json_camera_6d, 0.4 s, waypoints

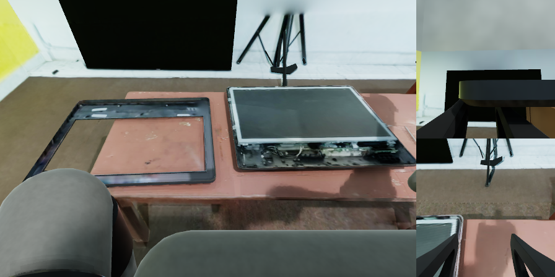R 613 -215 566, -2 -33 94, 100 2 3, 53. L -447 98 546, -4 -99 14, 100 -3 5, 26. Base. Camera 482, 1 -67 -74
{"right": {"position": [0.613, -0.215, 0.566], "rotation": [0.025, -0.945, -0.327, 0.999, 0.017, 0.027], "gripper": 0.053}, "left": {"position": [-0.447, 0.098, 0.546], "rotation": [0.048, -0.141, -0.989, 0.998, -0.035, 0.054], "gripper": 0.026}, "base": [0.000, 0.000, 0.000]}

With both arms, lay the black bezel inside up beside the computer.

{"right": {"position": [0.656, -0.209, 0.574], "rotation": [0.019, -0.969, -0.245, 1.000, 0.015, 0.018], "gripper": 0.054}, "left": {"position": [-0.445, 0.099, 0.552], "rotation": [0.043, -0.141, -0.989, 0.999, -0.023, 0.047], "gripper": 0.023}, "base": [0.000, 0.000, -0.001]}
